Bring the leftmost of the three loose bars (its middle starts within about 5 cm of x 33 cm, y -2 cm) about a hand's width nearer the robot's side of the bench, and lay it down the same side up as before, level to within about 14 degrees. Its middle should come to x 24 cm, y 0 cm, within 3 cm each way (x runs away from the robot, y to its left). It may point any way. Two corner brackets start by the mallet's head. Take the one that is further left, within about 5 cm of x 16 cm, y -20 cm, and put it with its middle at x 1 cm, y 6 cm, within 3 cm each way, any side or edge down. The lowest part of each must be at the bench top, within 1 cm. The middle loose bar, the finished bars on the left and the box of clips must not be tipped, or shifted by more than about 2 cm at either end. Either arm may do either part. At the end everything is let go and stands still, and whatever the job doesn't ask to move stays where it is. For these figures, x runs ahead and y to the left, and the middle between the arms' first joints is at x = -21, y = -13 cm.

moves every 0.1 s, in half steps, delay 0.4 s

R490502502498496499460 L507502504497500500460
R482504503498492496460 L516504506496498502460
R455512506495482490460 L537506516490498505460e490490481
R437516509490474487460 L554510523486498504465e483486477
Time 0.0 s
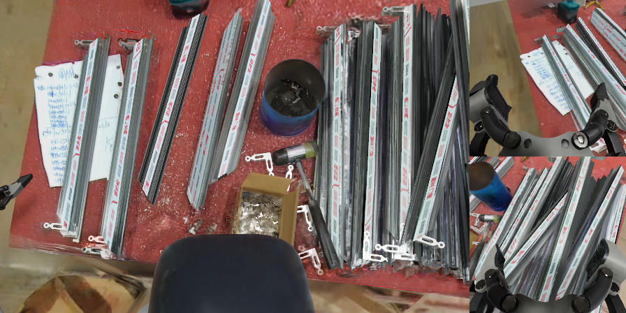C577 R606706302471557577594501534121e618701181 L383732302539524589591500460121e403754194

R409522514487462481460 L579518528479500509477
R392524518487456478470 L592520534477498509490
R381526519485452477486 L601516539477498509500
R379528518487450475500 L604516542475498510500e447480537
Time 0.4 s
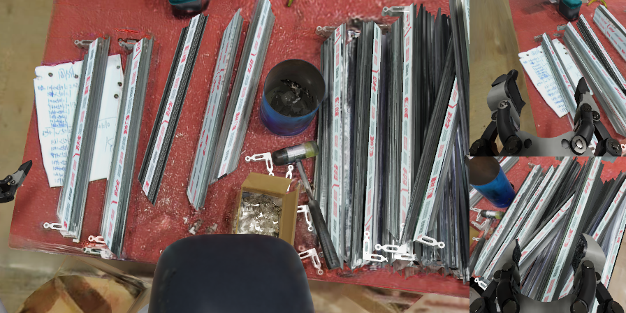C577 R601707302468560573591498542070e619700184 L387733305536530588593499462071e403753193

R378526519487450475500 L607514542475500510500e426468550
R380528520485450477500 L606518539474500512500
R378526519485450477500 L604518539475500510500
R377528518484450476500 L605514540477500509500e446454618
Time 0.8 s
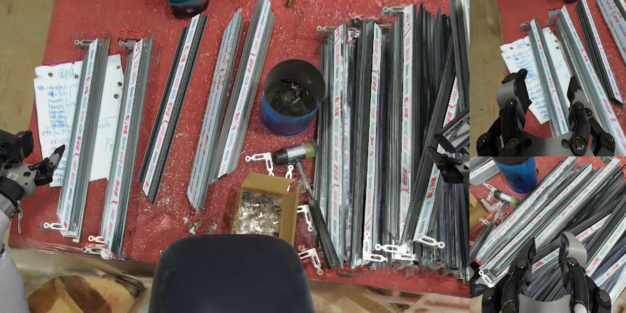C577 R580712305458572555573491568033e623696200 L404738312530547583594497467055e399752197

R377528518485450477500 L604516542475498510500e456444631
R377528518485450477500 L597520541474500515500
R381526516485450477500 L598516542475500510500
R381524516485452477500e405438616 L595514542477498509500e485390640
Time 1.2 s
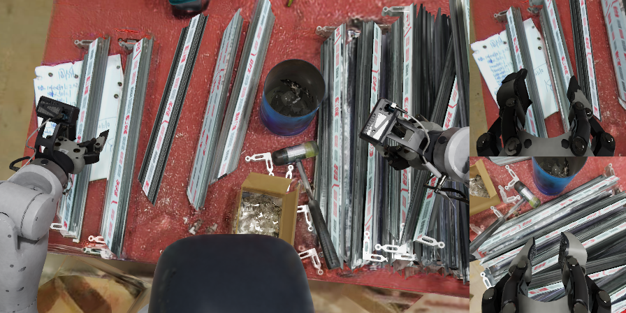C577 R557718309457584532544489589033e621692226 L424743320524564573596496472055e389746214

R400520515489460480500e410432589 L571510537481498513500e496396615
R419514515492468482500 L554506533485498511500
R447508510495480488500 L540504521489498506500
R466506505497488492500 L528504513495500503500
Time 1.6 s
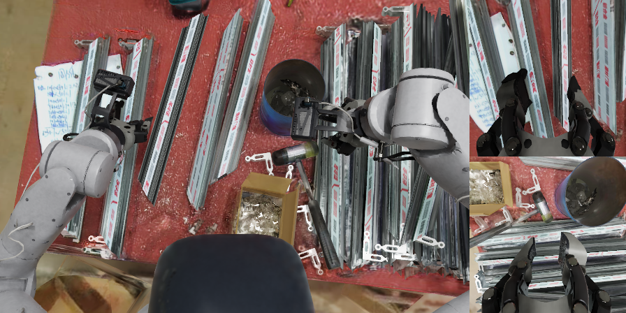C577 R533724313464593508509495599033e609687252 L445748328519579559597495475055e384734240

R486502504500494497500e482474506 L510502506
R496500502e493480499 L504502501e498486506
Le496486505
L496498502
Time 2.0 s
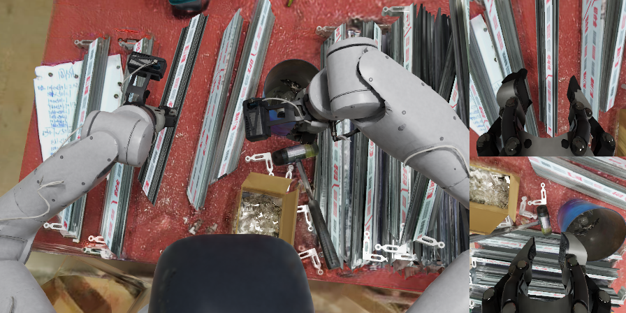C577 R519727315473596497489501599033e595677265 L455750333513585551597498477055e386720257

hold
hold
hold
hold
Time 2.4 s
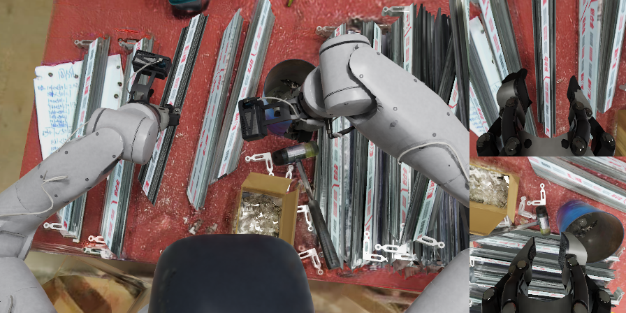C577 R519727315475597496488500599033e593674265 L456750333513585550597499477055e387718259

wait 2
L499518507
L500534516
L505566528
L510588538e517516504
L507590532497498500500e516514506
L503574527
L507548516
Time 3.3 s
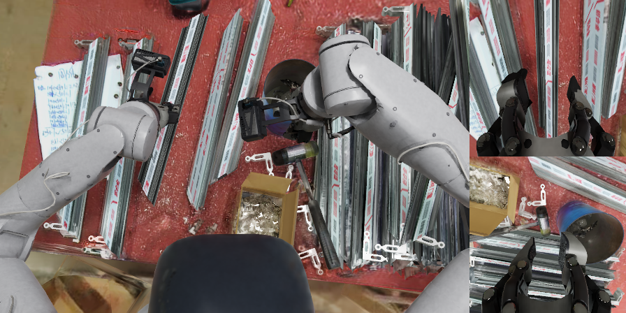C577 R518727315474597496487501599033e593674265 L455754336513585551597499477055e387719258

L506534508
L505514504
L506504500
L506500500
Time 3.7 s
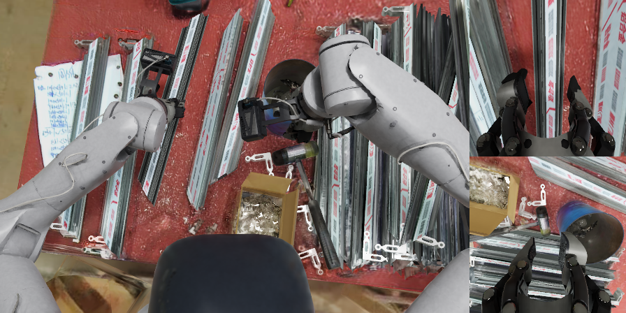C577 R518727315474597496487501599033e593674265 L456770343512585551598499478055e390723259

L506500500
hold
hold
hold
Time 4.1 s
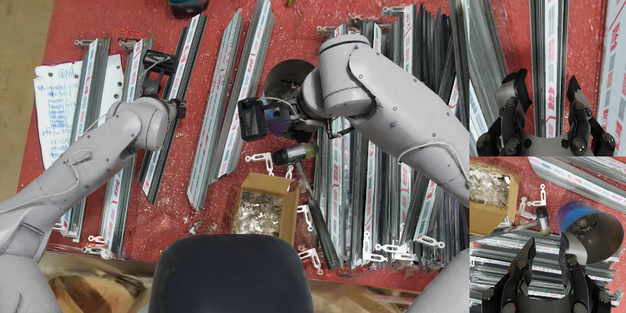C577 R518727315474597496487501599033e593674265 L456773344512586550598499478055e391724259

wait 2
L500500500500500500460
L500500500500500500460
L500500500500500500460
L500500500500500500474
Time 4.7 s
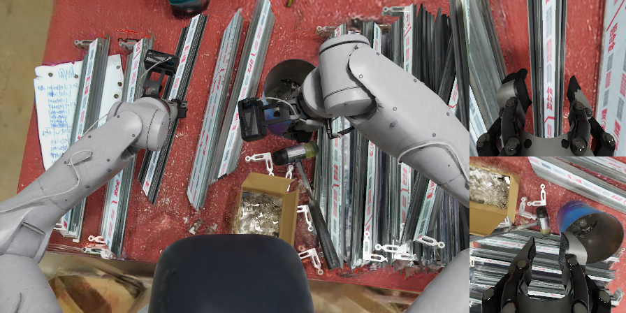C577 R518727315474597496487501599033e593674265 L457772344512586550598499478055e392724259

L498500499500500500474
L498500499500500500474
L504492498e498486509
L510486495500498500490e500482513
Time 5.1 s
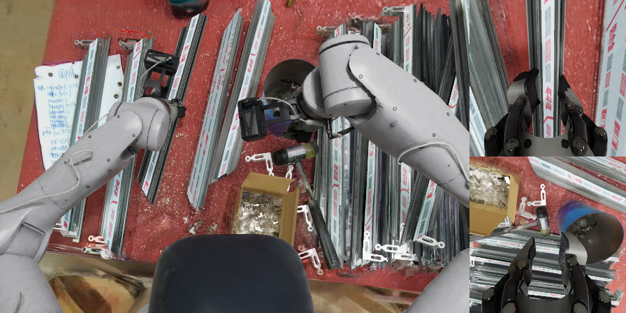C577 R518727315474597496487501599033e593674265 L457772344512585550598499478027e392724259

L516476485500494500490
L524468476500492500490
L528476455503492500490
L525486440503492500490
L514498446
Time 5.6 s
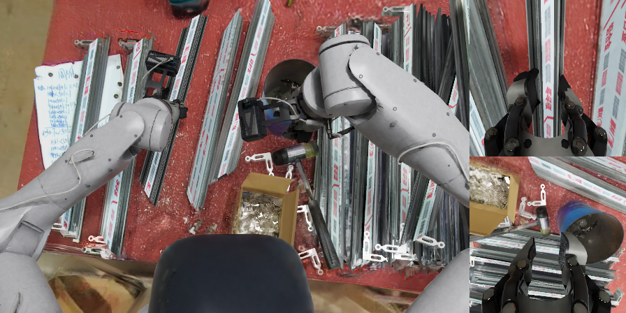C577 R518727315474597496487501599033e593674265 L458772342511586550598499480027e391723260

L509498465502498501490
L502498486
L501496496
L497494503
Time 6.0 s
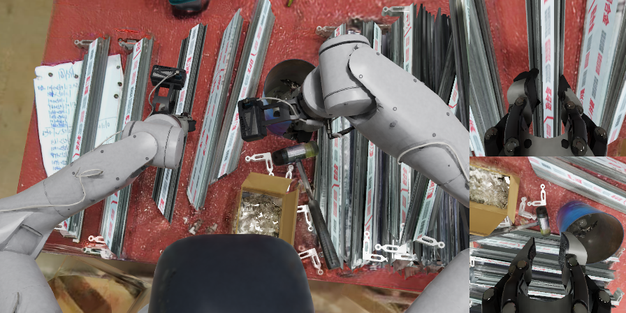C577 R518727315474597496487501599033e593674265 L463768333508586550599499486027e391722260

L497494503
L499494504
L499494504
L500496503
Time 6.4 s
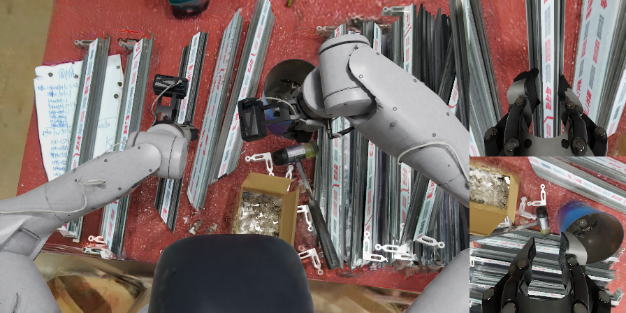C577 R518727315474597496487501599033e593674265 L463769329507586551599499487027e391722260

L500496503
L500496503
L500496503
L500496503
L499496502
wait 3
L499508502
L500520503
L498526499
L501524498
L503514497
L501506498
L501504498
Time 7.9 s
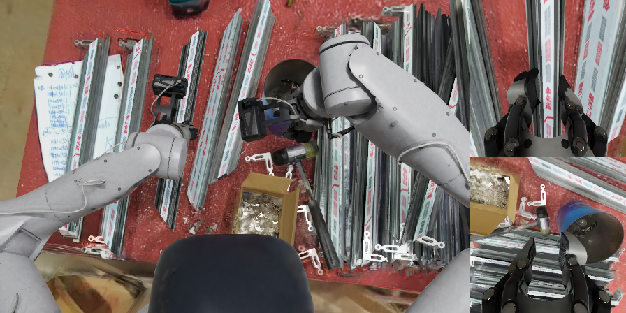C577 R518727315474597496487501599033e593674265 L463770330507585552599499488027e390722259

L501504498
hold
hold
hold
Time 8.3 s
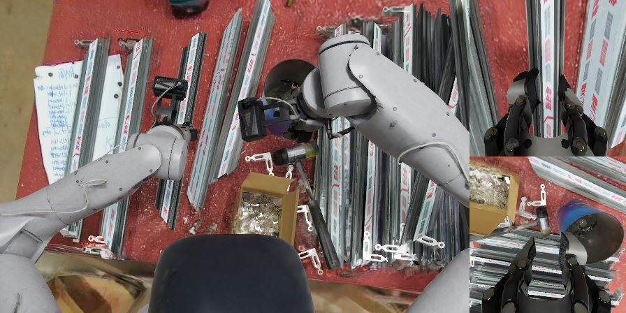C577 R518727315474597496487501599033e593674265 L463772330507586551599499488027e391723259

R497504500498500499506 L501502498498500499528
R496506499498500499506 L501502498498500499528
R490512499498500496500 L501502498500500500523
R487518500e480468501 L501502498500500500506
R479528500498498493500e472462505 L501488496
R482530503499498489500 L501474493
R472534499498498490500 L499438492
R469538500497498492500e454482516 L495412490
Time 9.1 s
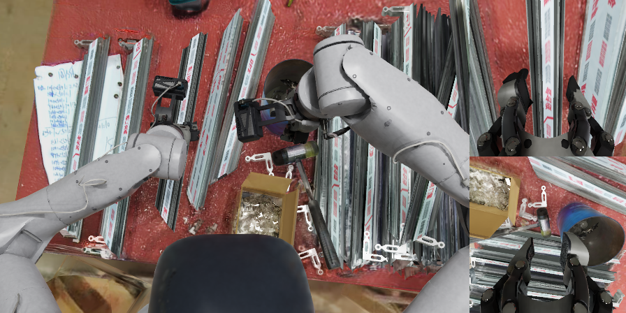C577 R516728315475597495487502599038e591674266 L463772330507585552599499488053e391723259

R467542498497498492500e449478517 L474402496
R472540502496498489500 L450406500
R473542501496498489500 L418436506506500500500
R474546496495498490500 L400462512508500499500
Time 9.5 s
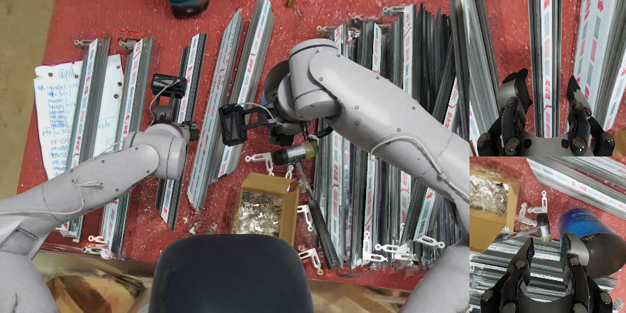C577 R511735314480598493486504599038e584670269 L463764329507586551599499488053e389719260

R478550495495496490500e456500515 L389488510506498500500e429474426
R483550496497498492500e458498512 L389492510504498498500e436470424
R493544496499498492500 L389494510506498500500
R495540496498498493500 L393496508
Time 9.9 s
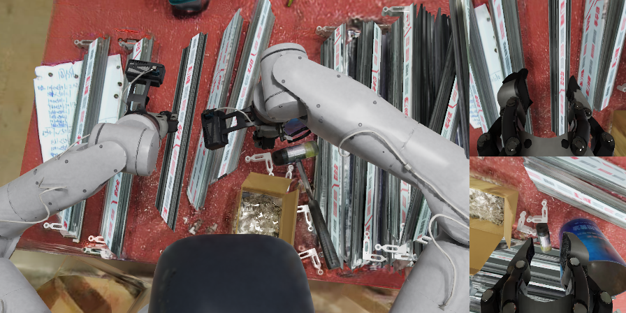C577 R505743314487599490485508598038e575668272 L452748329509584553599499486053e381711257

R498532496 L421500503502498501500
R498520499 L444500504
R502508501 L476502500
R502504501e493492499 L489502498
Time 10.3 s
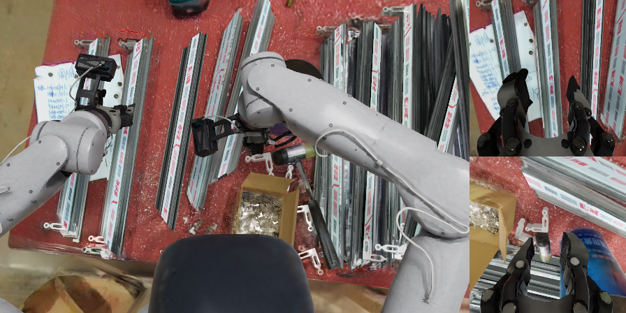C577 R502752313492599487483511598038e569669275 L431745332510581557599498485053e369707243

Re493492499 L498502496
L498502496
L500502497
L500504497
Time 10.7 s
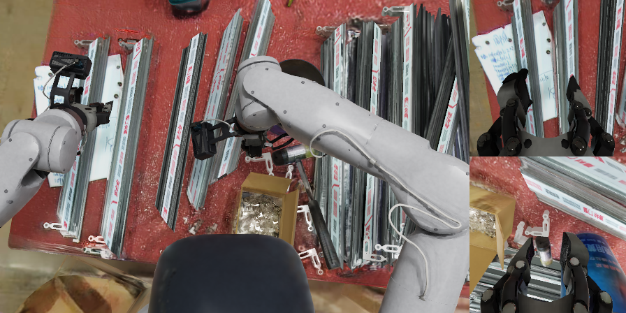C577 R502755312493599486483512598038e567670276 L421745333509581558599499486053e366704236

L498502499
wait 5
R503514497
R505528497
R513558490
R518578489
R519576484
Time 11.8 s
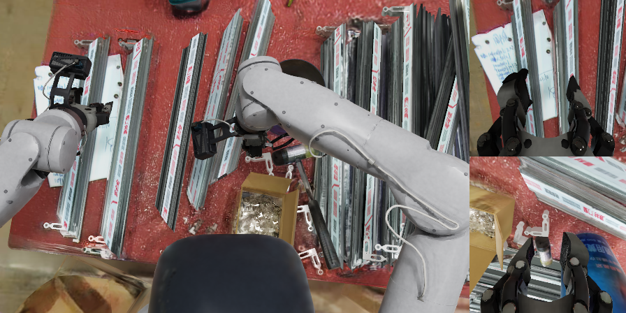C577 R502755312493599487483512598038e567670276 L421745333509581558599499486053e366704236

R515566486
R511546491
R509532492
R505516497
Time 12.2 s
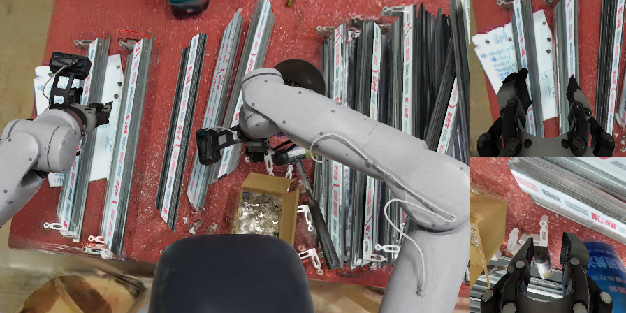C577 R504766311493599487483511598038e568674277 L421745333509581558599499486053e366704236

R503508497
hold
hold
hold
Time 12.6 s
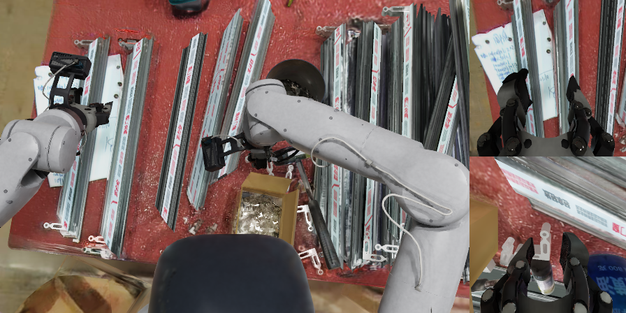C577 R505775310493599487483512598038e569679278 L421745333509581558599499486053e366704236

R501502498500500497462
R502500501500500497462
R502500501501500498475
R503500500500500500487
R503498500500500500488
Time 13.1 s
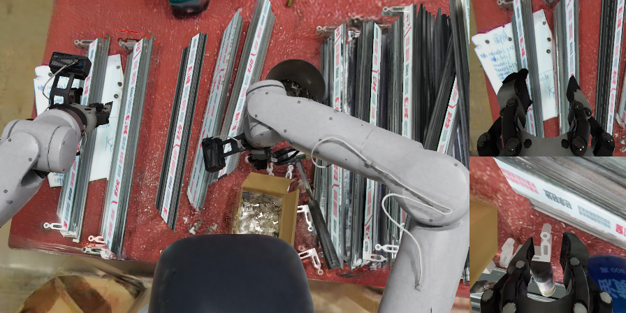C577 R506775310493599487483512598031e569679278 L421745333509581558599499486053e366704236

R502498501500500500488
R497486503
R495474503
R485450514
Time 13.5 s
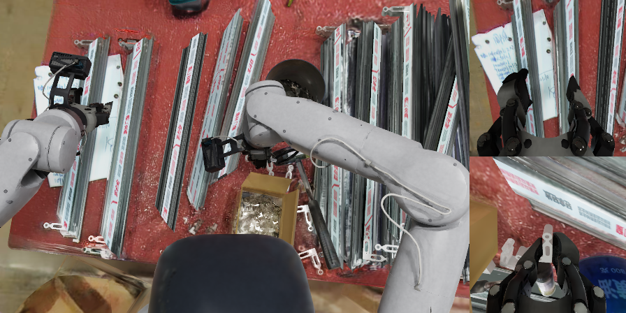C577 R506775310494599487483512598013e569679278 L421745333509581558599499486053e366704236

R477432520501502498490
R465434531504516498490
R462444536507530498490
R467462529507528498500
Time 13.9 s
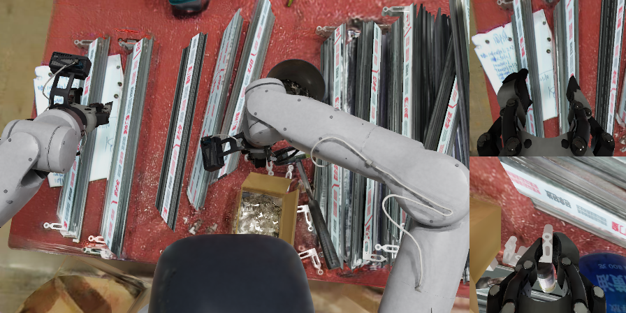C577 R505772310493599486483513598013e568677277 L421745333509581558599499486053e366704236

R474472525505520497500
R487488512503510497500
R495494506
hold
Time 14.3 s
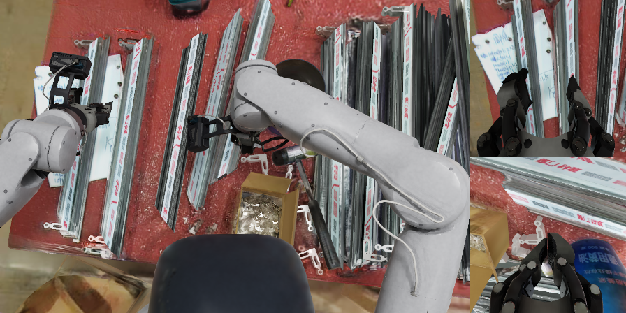C577 R498761315492599489498511599000e563672277 L421745333509581558599499486053e366704236

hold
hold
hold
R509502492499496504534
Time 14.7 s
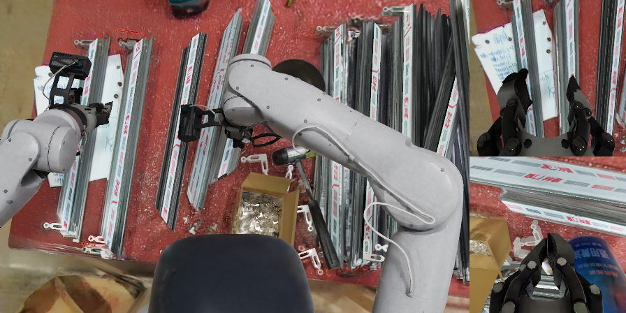C577 R496758317492599491505509599000e561671277 L421745333509581558599499486053e366704236

R519506484498492511534
R534516476496488523524
R543522468494486529506
R536546470496492520500
R522564474497498510500
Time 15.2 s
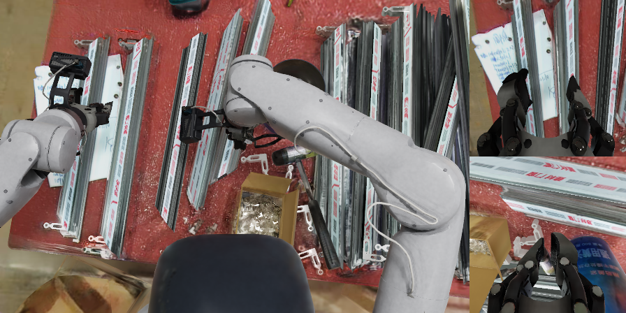C577 R497759316491599491502510600018e563672277 L421745333509581558599499486053e366704236

R508562478
R502554486
R498538490
R499528492
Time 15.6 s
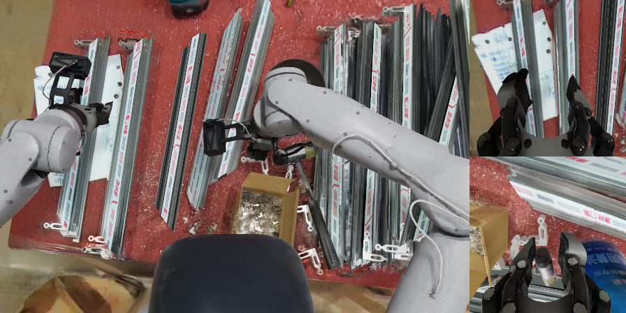C577 R503765312477597488492511599032e576676275 L421745333509581558599499486053e366704236

R498514496
R497508497
hold
hold
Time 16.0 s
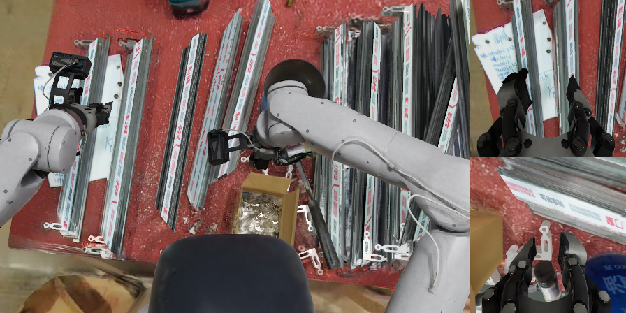C577 R504774309476596487492512599032e578681275 L421745333509581558599499486053e366704236

hold
hold
hold
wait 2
R500500500500500500467
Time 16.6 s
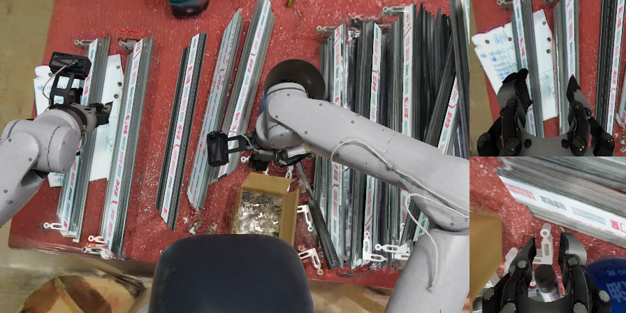C577 R503775309476596486492512599032e577681276 L421745333509581558599499486053e366704236

R500500500500500500467
R500498500500500500480
R501498498500500500487
R501498498500500500487
R501498498500500500487
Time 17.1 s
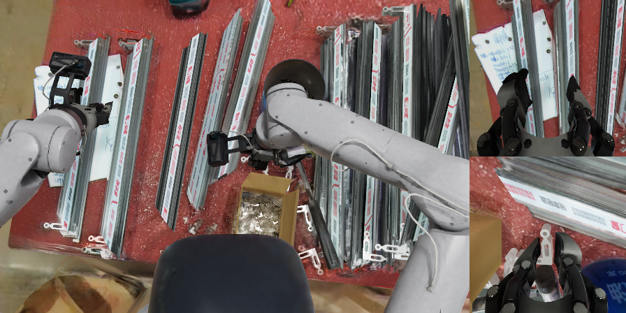C577 R503775309476596486492512599016e577682276 L421745333509581558599499486053e366704236

R502486501
R502476504
R498452509
R491434511
R460432519506514500490
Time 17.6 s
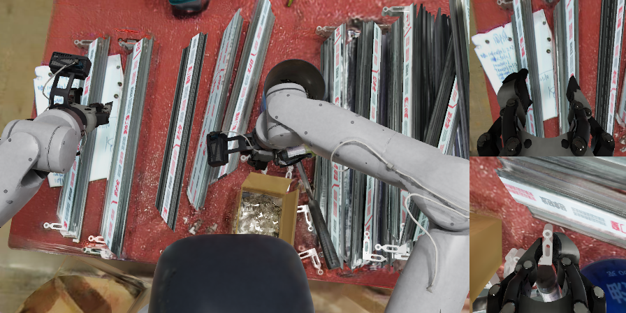C577 R503775309476596486492512599013e577681276 L421745333509581558599499486053e366704236

R435440521507528498490
R434458512504522498490
R447470510504516498490
R472486505503508497490
